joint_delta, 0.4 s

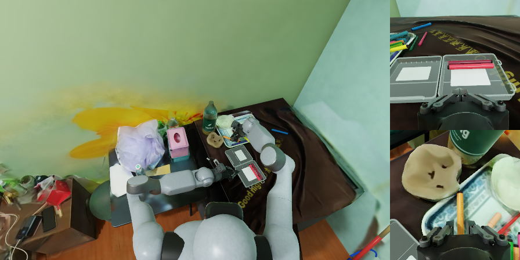R joints 34 79 -119 35 82 -12 -46, 764 -166 22, 35 24 -90, 90 -34 26, 23. L joints 2 -65 59 -92 -63 20 -7, 504 -200 24, 37 -78 -51, -90 -43 -1, 1. Camera -85 65 1187, 62 2 -78, 3 -100 0

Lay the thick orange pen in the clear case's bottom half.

R500498502500500498500501 L501501502500500503501501
